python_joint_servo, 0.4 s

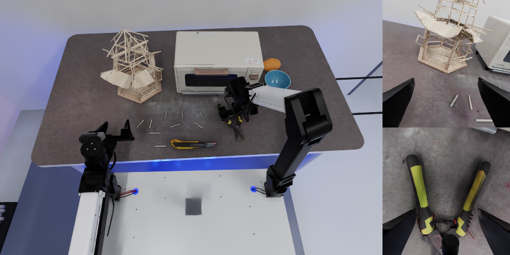R joints 20 97 56 -32 2 7, 323 -196 19, 23 6 -97, 21 -98 -1, 87. L joints 0 2 0 -10 8 -12, 236 283 126, 97 -12 -20, -7 -97 23, 88. Camera -176 5 847, 47 -1 -88, -3 -100 -1
right.servo_j([0.343, 1.699, 0.976, -0.563, 0.034, 0.122])
right.gripper.move(0.087)
left.servo_j([0.007, 0.027, -0.005, -0.173, 0.131, -0.215])
left.gripper.move(0.088)

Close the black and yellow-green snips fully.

right.servo_j([0.338, 1.669, 1.003, -0.633, 0.028, 0.123])
right.gripper.move(0.088)
left.servo_j([-0.274, 0.231, 0.137, -0.261, -0.097, -0.132])
